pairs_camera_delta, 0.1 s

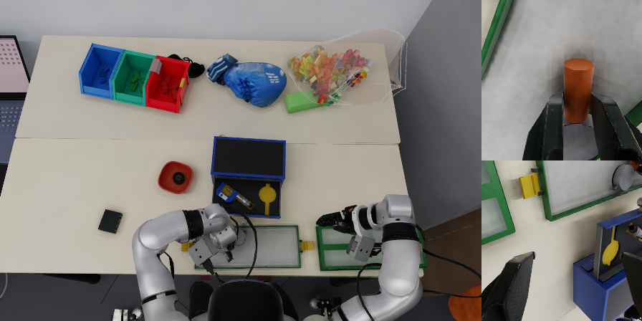R 215 158 884, -60 28 75, -80 -30 -52, 61. L -42 226 984, -1 37 93, -53 -79 31, 16. Camera 1018, 2 -37 -93

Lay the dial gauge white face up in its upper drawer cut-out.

R: position x=-14 y=-4 z=-3 rotation rx=-0.7 ry=-5.4 rz=+3.0 grip=-5 | L: position x=-3 y=-7 z=-18 rotation rx=+0.0 ry=+0.7 rz=-0.8 grip=-16
